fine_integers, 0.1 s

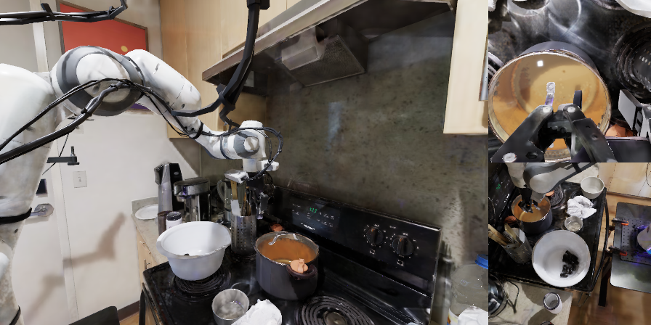R 645 61 230, 3 -4 -100, 26 97 -3, 41. Camera 145 -452 518, 64 75 -12, 76 -65 0
64520,6050,22955,4053,30847,-520,4118

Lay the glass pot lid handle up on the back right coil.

69253,-273,21888,5008,31034,-93,4070
